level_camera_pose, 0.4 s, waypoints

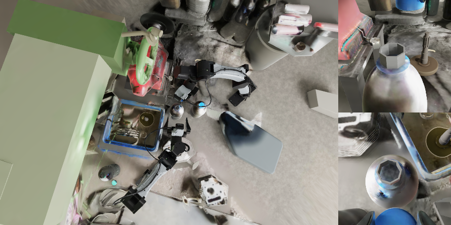R 64 1189 241, -34 78 -52, -83 1 55, 28. L 42 1244 133, 5 20 98, 100 1 -5, 97. Camera 1502, 0 99 14, 100 0 0
R516797310466578448417501555028 L510811283505520598600501495097

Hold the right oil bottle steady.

R516797308467577446414500552023 L510811283505520598600501494098
